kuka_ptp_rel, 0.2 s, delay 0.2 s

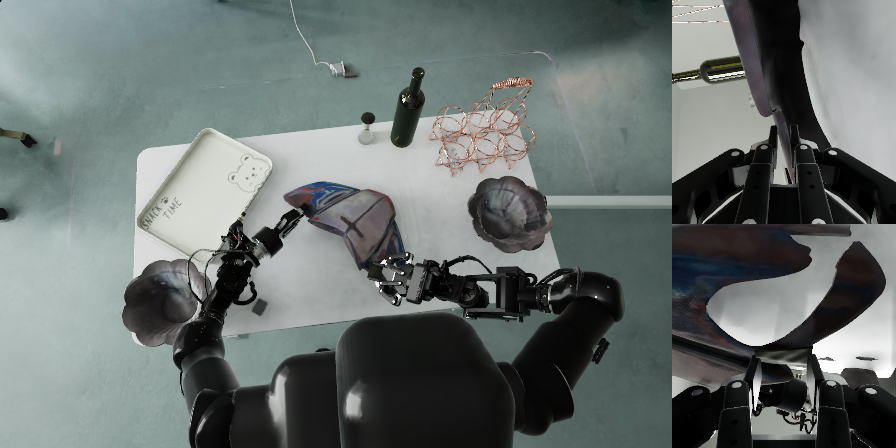R joints 49 -39 -11 106 -133 -2 -13, 285 -60 84, 39 72 -58, -92 37 -15, 38. L joints -28 11 -45 -39 70 -26 -34, 477 118 75, 67 -72 -19, -3 23 -97, 15. Camera 74 49 1166, 31 -1 -95, -8 -100 -1

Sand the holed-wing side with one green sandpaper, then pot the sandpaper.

R: PTP_REL {A1 -1.06, A2 -0.23, A3 0.49, A4 -0.01, A5 0.85, A6 -0.85, A7 -1.72}
R: GRIP(0.0)
L: PTP_REL {A1 -0.04, A2 -0.14, A3 0.12, A4 0.38, A5 0.29, A6 0.24, A7 -0.60}
L: GRIP(0.0)
